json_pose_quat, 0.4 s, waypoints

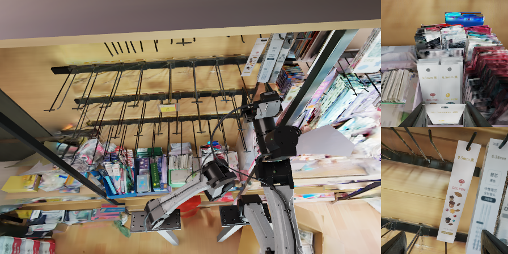R 257 -175 988, 94 9 33, 3 -98 21, 67. L 299 -99 291, 91 6 -40, 5 -100 -4, 33. Camera -159 31 1420, 56 -1 -83, -6 -100 -2
{"right": {"position": [0.257, -0.175, 0.988], "rotation": [0.049, 0.572, 0.092, 0.813], "gripper": 0.067}, "left": {"position": [0.299, -0.099, 0.291], "rotation": [0.031, -0.837, -0.007, -0.547], "gripper": 0.033}}

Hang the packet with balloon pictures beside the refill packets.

{"right": {"position": [0.241, -0.145, 0.932], "rotation": [0.134, 0.549, 0.259, 0.783], "gripper": 0.068}, "left": {"position": [0.267, -0.097, 0.472], "rotation": [-0.043, -0.840, -0.044, -0.538], "gripper": 0.028}}
